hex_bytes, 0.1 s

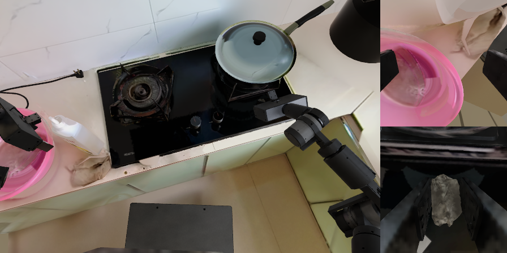R 278 796 421, -19 79 58, 95 -1 32, 25. L -482 647 226, 1 100 -2, 72 -3 -69, 86. Camera 832, -2 93 37, 100 2 0

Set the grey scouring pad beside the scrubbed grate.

81A8087BA800800800FFF800800800800800800000
